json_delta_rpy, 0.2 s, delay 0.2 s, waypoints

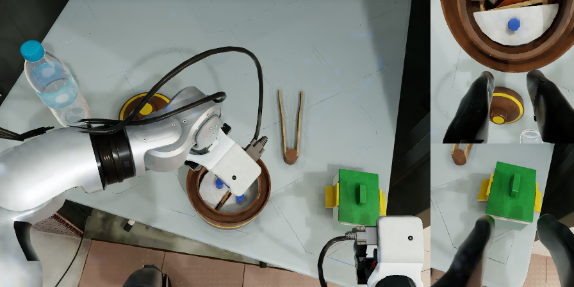R 237 -250 115, 79 -3 -62, 7 -99 14, 34. L 328 11 134, 16 -3 -99, -81 57 -14, 28. Camera 88 -32 681, 43 5 -90, 11 -99 0

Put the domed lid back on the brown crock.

{"right": {"rotation": {"roll": -0.5, "pitch": 0.0, "yaw": 0.0}, "grip": 0.49}, "left": {"position": {"x": 14.6, "y": 21.5, "z": 8.2}, "rotation": {"roll": -10.4, "pitch": -0.8, "yaw": 17.0}, "grip": 0.50}}
